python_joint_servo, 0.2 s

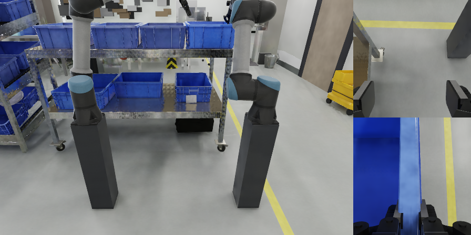R joints -188 -60 54 -122 -85 -7, 846 -448 658, 61 0 -79, 0 -100 0, 10. L joints -247 -79 62 -99 -101 21, 338 -84 744, 0 -47 -88, -100 0 0, 60. Camera -1045 -3 758, 89 -1 -45, -1 -100 0
right.servo_j([-3.287, -1.043, 0.942, -2.124, -1.483, -0.120])
right.gripper.move(0.010)
left.servo_j([-4.311, -1.379, 1.086, -1.733, -1.757, 0.361])
left.gripper.move(0.060)

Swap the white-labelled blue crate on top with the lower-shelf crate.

right.servo_j([-3.282, -1.033, 0.926, -2.118, -1.485, -0.116])
right.gripper.move(0.000)
left.servo_j([-4.316, -1.390, 1.104, -1.737, -1.754, 0.357])
